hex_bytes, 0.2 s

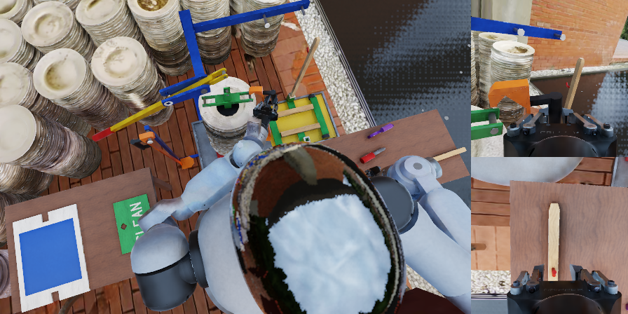R 482 943 130, 12 99 8, -33 -3 94, 40. L 145 911 459, 36 32 88, 93 -18 -32, 21. Camera 1474, 0 97 23, 100 0 0

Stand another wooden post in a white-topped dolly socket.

7C77E481F82777C8039AF800800800800800800FFF
